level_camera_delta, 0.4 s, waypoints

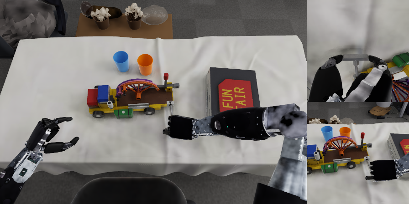R 75 744 223, -30 89 34, -95 -30 -7, 56, tips 29 -4 146, 17 76 143, 2 26 75, -14 30 76, -32 34 79. L -267 655 201, 90 18 39, -12 -77 63, 67, tips -16 3 143, -6 92 138, 6 33 70, 22 35 69, 39 39 69. Camera 772, 0 91 42, 100 0 0

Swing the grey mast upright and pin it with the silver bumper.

R501496503500501499455t500500500 L519505504510501515496t500502500i500500500
